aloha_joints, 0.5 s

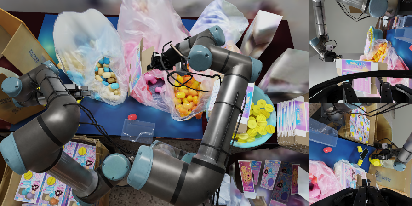R joints 68 -106 99 -58 -45 -33, 385 21 408, -2 77 -64, -1 64 77, 2. L joints 129 -70 99 -32 -150 87, 339 321 273, 16 -99 -3, -1 3 -100, 50. Camera -103 0 1209, 38 0 -93, 0 -100 0
[2.259, -1.230, 1.726, -0.559, -2.616, 1.520, 0.57, 1.186, -1.845, 1.725, -1.010, -0.785, -0.582, 0.02]

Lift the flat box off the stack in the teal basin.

[2.259, -1.230, 1.726, -0.559, -2.616, 1.520, 0.57, 1.203, -1.860, 1.740, -1.043, -0.777, -0.511, 0.01]
